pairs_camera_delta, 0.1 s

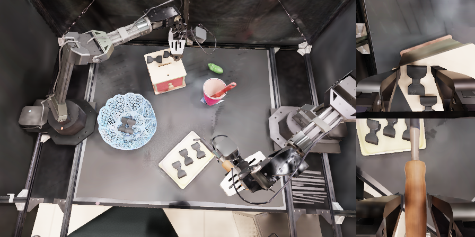R 185 178 744, -5 18 98, 78 -60 15, 29. L -7 -280 991, 0 34 94, -3 94 -34, 50. Camera 964, 0 -33 -94

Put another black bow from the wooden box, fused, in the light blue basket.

R: position x=+0 y=+0 z=+0 rotation rx=+0.0 ry=+0.0 rz=-0.1 grip=-29 | L: position x=+0 y=+0 z=+0 grip=-34
